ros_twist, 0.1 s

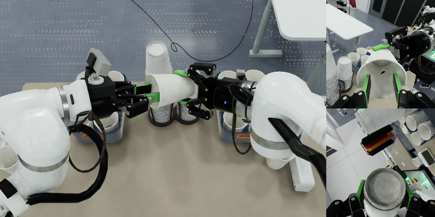R 495 -33 411, 44 86 -26, -52 1 -85, 68. L 457 32 434, 40 -87 -29, -81 -48 33, 45. Camera 0 -4 1058, 55 1 -83, 0 -100 -2

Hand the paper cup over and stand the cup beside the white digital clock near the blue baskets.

right_twist: {linear: {x: 0.000, y: 0.000, z: 0.000}, angular: {x: 0.00, y: 0.00, z: 0.00}}
right_gripper: {position: 0.068}
left_twist: {linear: {x: 0.010, y: -0.028, z: -0.012}, angular: {x: 0.00, y: 0.00, z: 0.00}}
left_gripper: {position: 0.057}
